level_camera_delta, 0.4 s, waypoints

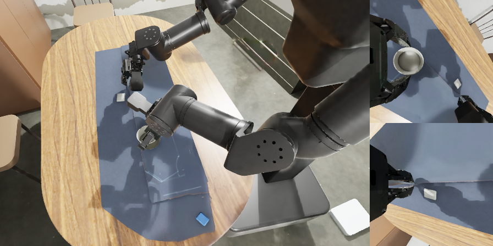R -274 722 744, -37 89 26, -92 -31 -26, 9. L -143 719 435, -38 90 22, 49 0 87, 87. Camera 749, 0 82 58, 100 -1 0

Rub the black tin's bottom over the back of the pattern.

R500501500500500500491 L488500516499499499459
